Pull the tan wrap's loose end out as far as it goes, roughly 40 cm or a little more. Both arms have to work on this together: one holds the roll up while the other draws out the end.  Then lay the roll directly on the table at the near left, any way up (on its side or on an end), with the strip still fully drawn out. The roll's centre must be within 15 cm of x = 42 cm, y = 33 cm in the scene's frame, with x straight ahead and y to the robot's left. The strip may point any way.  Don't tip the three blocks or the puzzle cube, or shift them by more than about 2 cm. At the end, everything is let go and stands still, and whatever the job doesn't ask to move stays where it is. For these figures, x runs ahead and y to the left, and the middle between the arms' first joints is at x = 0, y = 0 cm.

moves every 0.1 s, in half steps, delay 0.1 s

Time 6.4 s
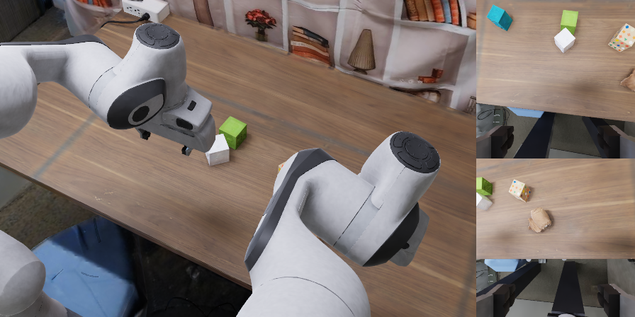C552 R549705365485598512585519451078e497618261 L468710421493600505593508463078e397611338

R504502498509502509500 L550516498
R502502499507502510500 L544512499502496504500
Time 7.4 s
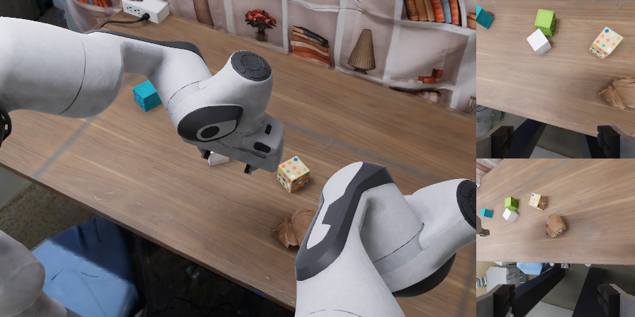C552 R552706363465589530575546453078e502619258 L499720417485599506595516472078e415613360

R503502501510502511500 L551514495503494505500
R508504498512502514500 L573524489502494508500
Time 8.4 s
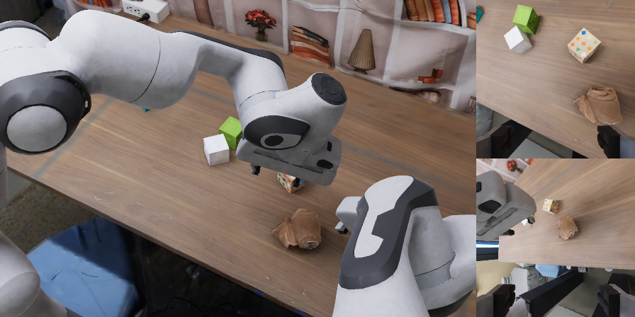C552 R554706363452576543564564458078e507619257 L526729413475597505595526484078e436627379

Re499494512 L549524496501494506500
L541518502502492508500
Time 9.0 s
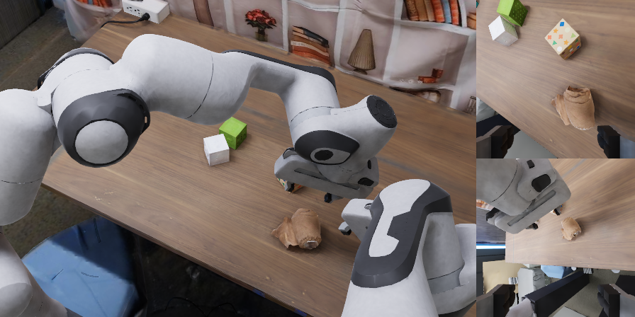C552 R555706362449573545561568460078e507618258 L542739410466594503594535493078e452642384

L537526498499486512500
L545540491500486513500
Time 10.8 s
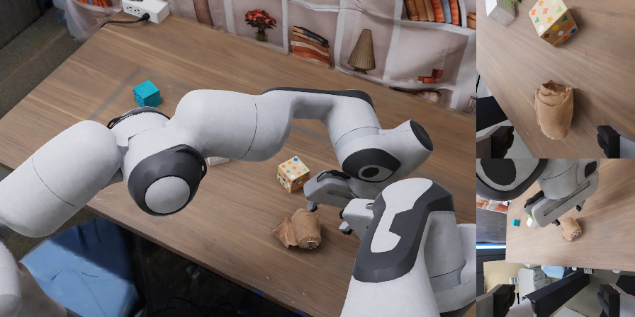C552 R555706363449573545562568459078e507618259 L552753409450587495586550510078e469670383

hold
hold
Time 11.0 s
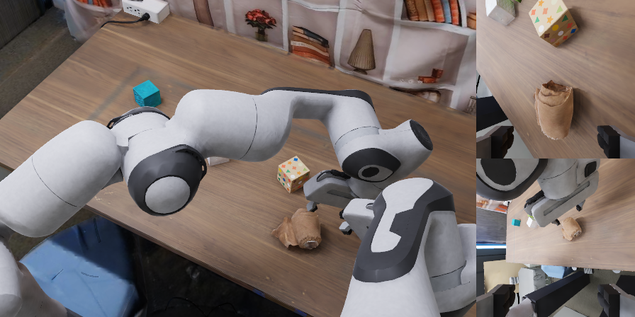C552 R555706363449573545561568460078e507618260 L552753409450587495586550510078e469670383

hold
L485526496
L473548495
L473546495
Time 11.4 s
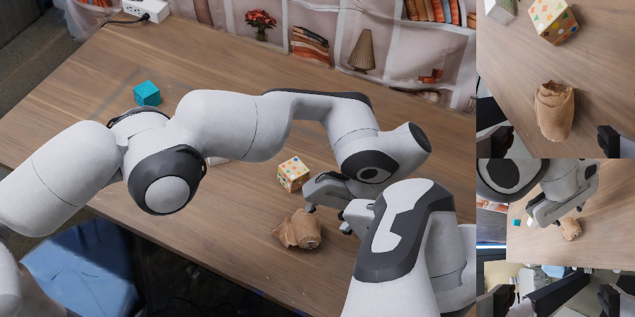C552 R555706362449573545561568460078e507618260 L550756408450586495586550510078e468669383

L479532497
L483522497
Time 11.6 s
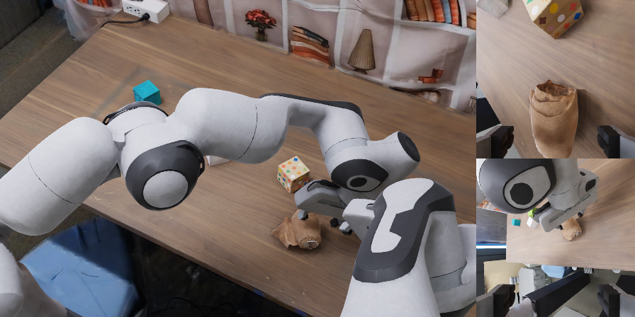C552 R555706362449573545561568460078e507618259 L547761408450586494586550510078e467668384

L482530495
L486528498
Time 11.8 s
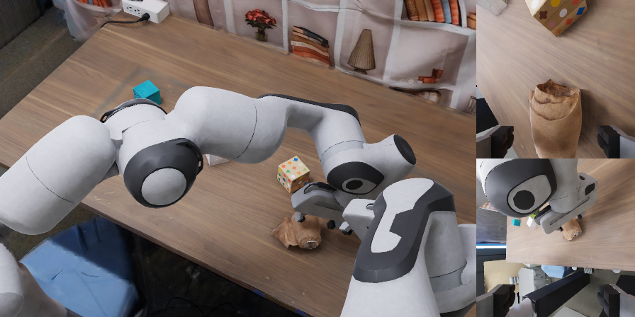C552 R555706362449573545562568460078e507618259 L545765408450586494586550510078e467667385

L489516501
L496506500
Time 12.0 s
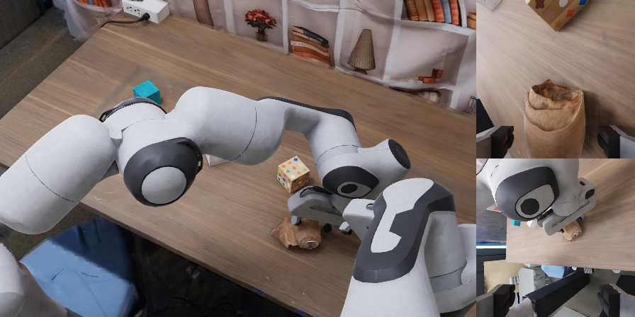C552 R555706362449573545562568460078e507618259 L544767408450586494586550510078e467667385

L495506498
L493510499
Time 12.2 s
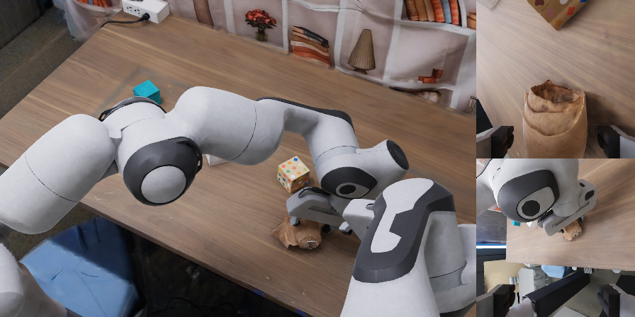C552 R555706362449573545562568460078e507618259 L544767408450586494586550510078e466667386

L491514500
L491514500
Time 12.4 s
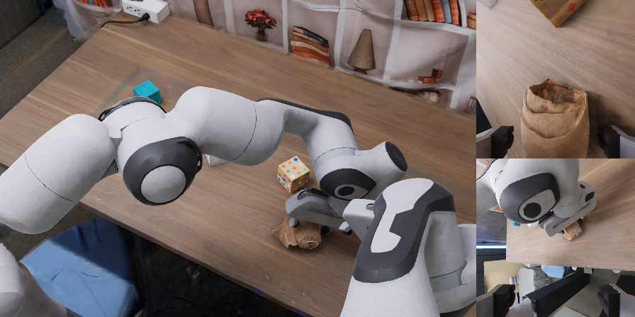C552 R555706362449573545562568460078e507618259 L543769407450586494586550510078e466667386

L493512499
L495506498
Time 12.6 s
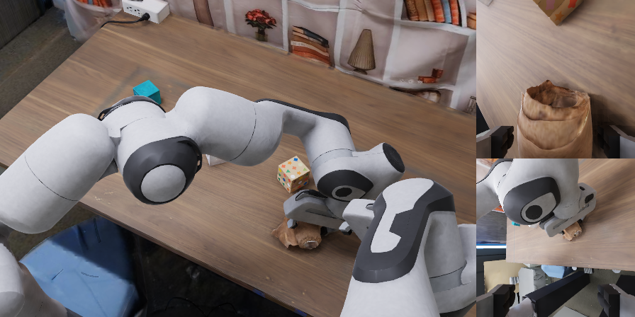C552 R555706362449573545561568460078e507618259 L542770407450586494586550510078e466667386

L498502501500500500494
L498502501500500500494
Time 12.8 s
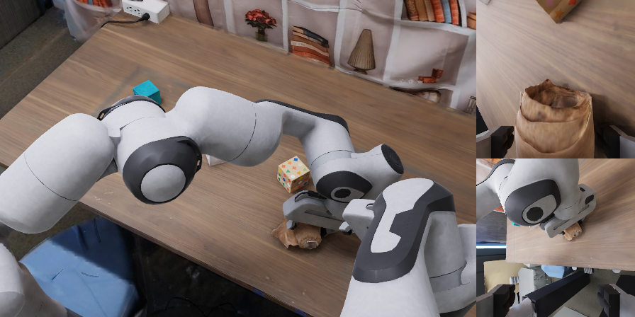C552 R555706362449573545561568460078e507618259 L542770407450587494586550510076e466666386

L500500500500500500489
L500500500500500500489
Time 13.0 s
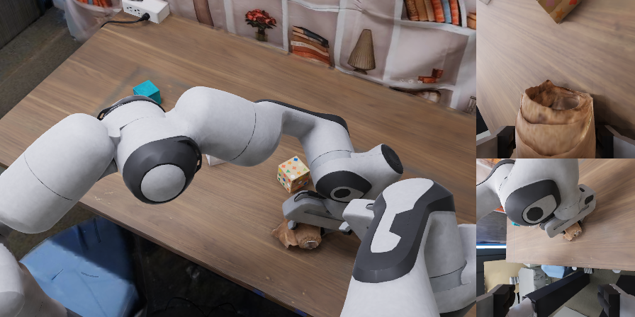C552 R555706362449573545561568460078e507618259 L542770407450586494586550510068e466667386

L500500500500500500489
L500500500500500500489
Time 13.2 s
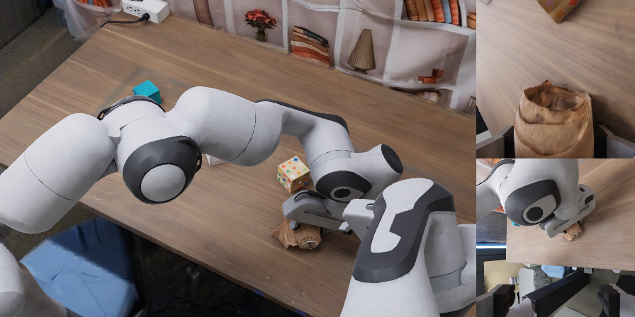C552 R555706362449573545561568460078e507618259 L542770407450586494586550510059e466667386

L500500500500500500494
L500500500500500500494
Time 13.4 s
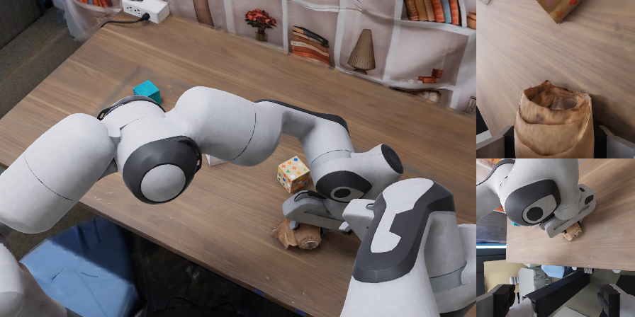C552 R555706362449573545561568460078e507618259 L542770407450586494586550510058e466667386

L500500500500500500494
L500500500500500500504
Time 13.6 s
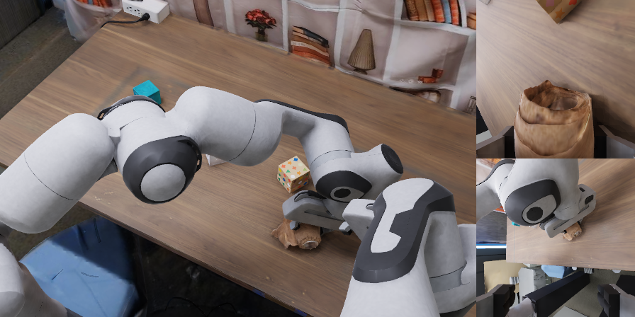C552 R555706362449573545561568460078e507618259 L542770407450586494586550510058e466666386

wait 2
R498502501504502505500 L498478501
R497502504509504509500 L496456502
R494504505512502512495 L494448501499486503500
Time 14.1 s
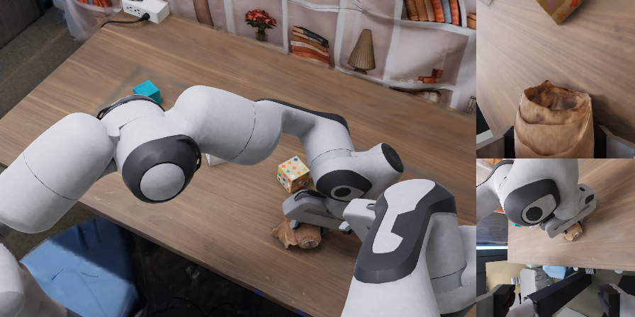C552 R554706363448571547559570460078e507618259 L542768408450586494586550510058e466665386

R491504509511502513495 L491456500498472505500
R487506515509502513500 L489472505497466508500
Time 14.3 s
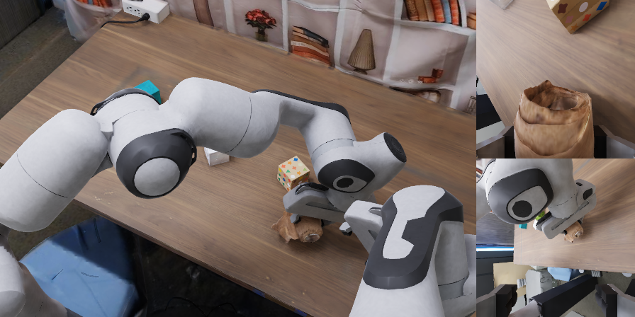C552 R553706363445566552555575463070e508618259 L541761408449585489583552519058e464662387

R487508515511502513500 L492472506497466508500
R485510519511502513500 L491468504496464506500
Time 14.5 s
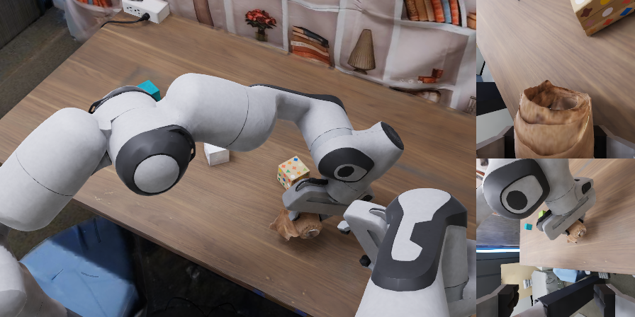C552 R552707365442561554551579465071e510618259 L540758409448584482578555529058e463662388

R483512520511502513500 L488470503496464506500
R480514523511502513500 L483470506496464506500
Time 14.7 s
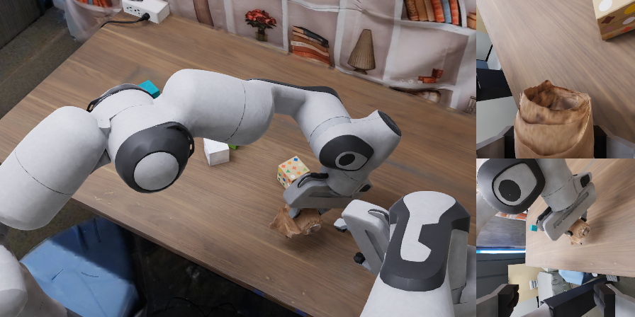C552 R550707366441557557547582467071e512618260 L539756409449583476574556537058e463662389

R479514526511502513500 L483468506494464505500
R477514527510502511496 L481470507494464505500
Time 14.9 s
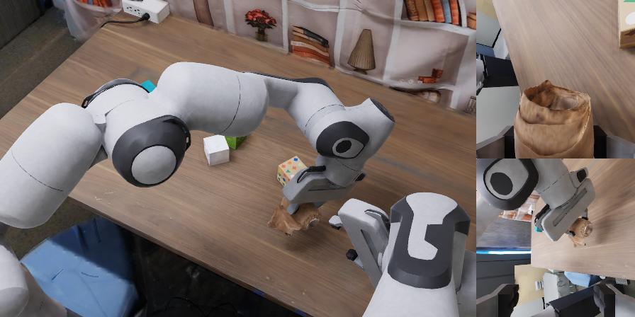C552 R547709369438550560542586471071e515617261 L537752410452581465565559548058e460660391

R476514528510502511500 L479470508494464505500
R474514528510502511495e522488536 L478472509495464504500
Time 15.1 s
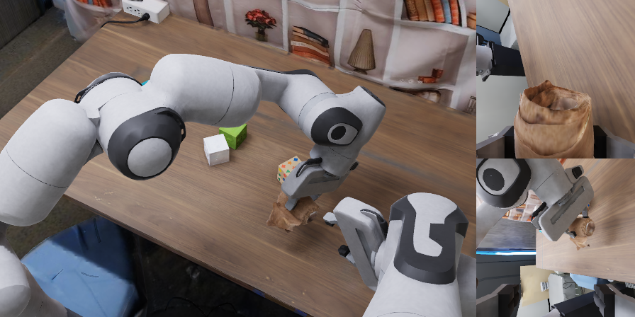C552 R544710372436546562538589474064e517617263 L535749411455579457556562555058e458658393

R473516531511502513500e521488543 L477472507495464504500
R471516532511502513500 L473472509493464504500
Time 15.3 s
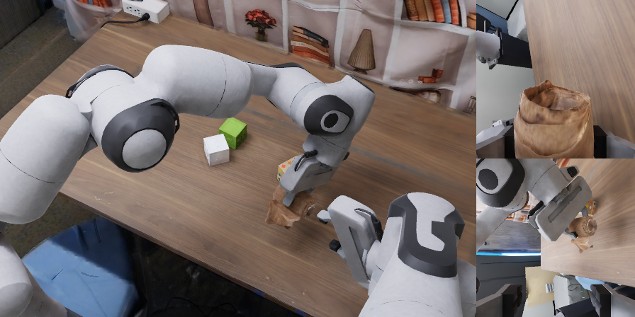C552 R542711374435542564535591476065e519616266 L533746412459577452549563560058e456655394

R470514535511502513500 L473474509492464502500
R470512535511502513500 L470476512494464501500
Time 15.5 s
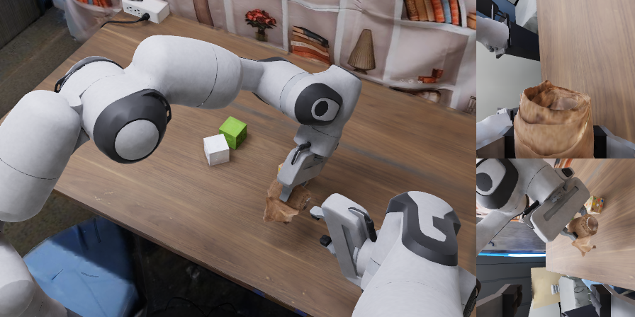C552 R538713377434536566530593479065e521615270 L530743413464575445540566564058e452652395

R468514536510502511500 L470474512495464503500
R469514537510502511496 L468474511492464502500
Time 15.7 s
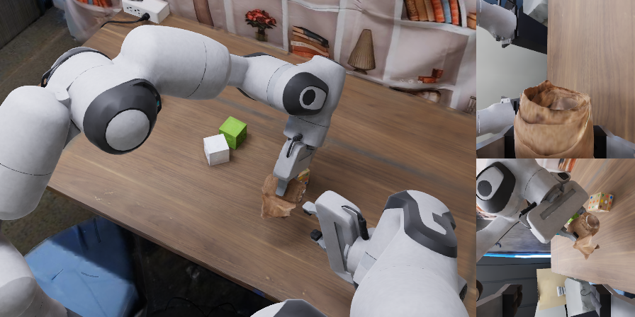C552 R534714382433529568524596483065e524614276 L526740415473573438527568568058e448647396

R467512538511502513500 L467476514492464502500
R469512537511504513500 L463478516494462501500
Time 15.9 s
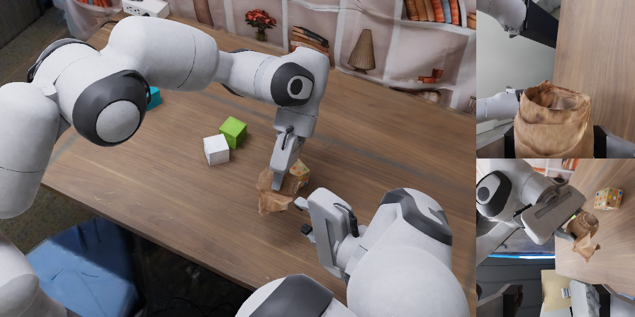C552 R531715385432525569521597486061e525613280 L524738417479572433520570569058e445644396

R469512537510504511500 L463476516493464499500
R469510537510502511500 L461476515493464499500
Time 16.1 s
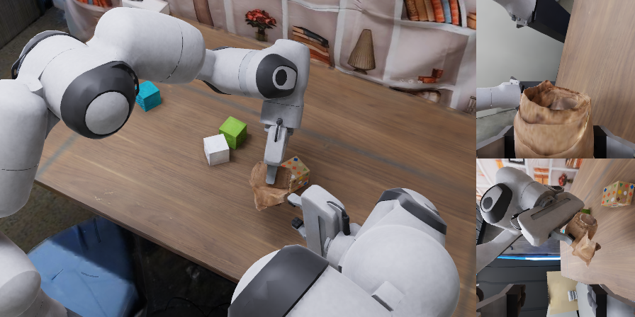C552 R527716388432519571516598489059e525612287 L520736419488570429510572569058e440640397

R470510539511502513500 L459478516493462499500
R470510539511502513500 L458480518492462497500
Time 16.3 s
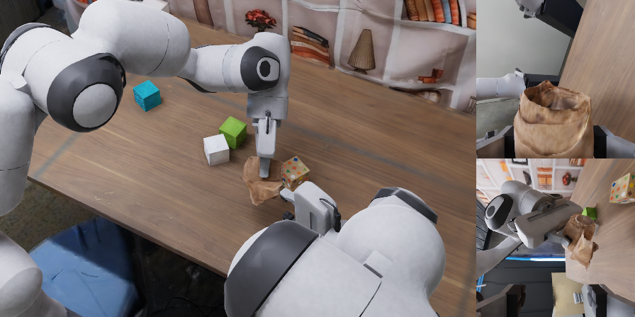C552 R524717392432513572511599492059e525612294 L516733421498568426500574568058e436636396

R469508537510502511500 L455478518492464497500
R471504536510504511496 L454478520494464496500
